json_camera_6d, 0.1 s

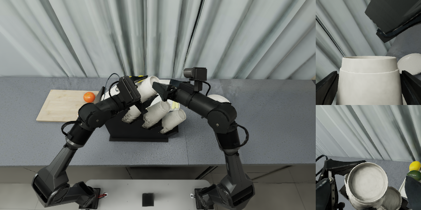R 23 -71 554, -70 -46 55, 68 -18 72, 83. L -29 -63 592, 74 -45 50, 50 87 4, 68. Camera 883, 3 -56 -83
{"right": {"position": [0.023, -0.071, 0.554], "rotation": [0.236, -0.869, -0.435, 0.675, -0.175, 0.717], "gripper": 0.083}, "left": {"position": [-0.029, -0.063, 0.592], "rotation": [0.447, -0.220, -0.867, 0.497, 0.867, 0.036], "gripper": 0.068}}

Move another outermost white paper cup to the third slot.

{"right": {"position": [0.013, -0.072, 0.560], "rotation": [0.229, -0.884, -0.407, 0.649, -0.172, 0.741], "gripper": 0.084}, "left": {"position": [-0.031, -0.071, 0.588], "rotation": [0.439, -0.190, -0.878, 0.525, 0.848, 0.079], "gripper": 0.064}}
